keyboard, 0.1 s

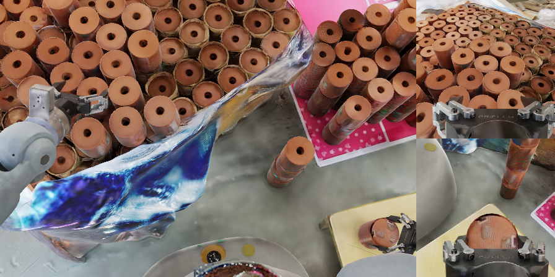R 477 1308 83, -46 86 22, 41 -1 91, 79. L -281 996 397, 13 71 69, 98 0 -18, 100. Camera 1631, 0 97 26, 100 0 0

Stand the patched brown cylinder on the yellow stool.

R> d1 f4 x40
